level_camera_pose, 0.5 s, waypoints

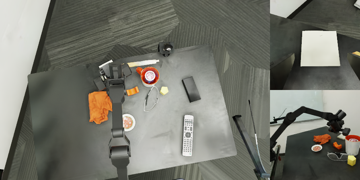R -139 1166 287, -29 79 54, 88 -1 48, 86. Camera 1211, -1 99 17, 100 1 0
R465792322471579554588499548086

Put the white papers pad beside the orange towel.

R462799327471579553587499549086
